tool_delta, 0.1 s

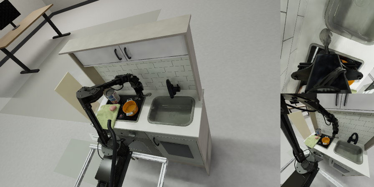R -274 693 636, 1 100 0, 6 0 -100, 12. Camera 754, -28 70 66, 93 37 0

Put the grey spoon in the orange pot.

R506498484501502499488
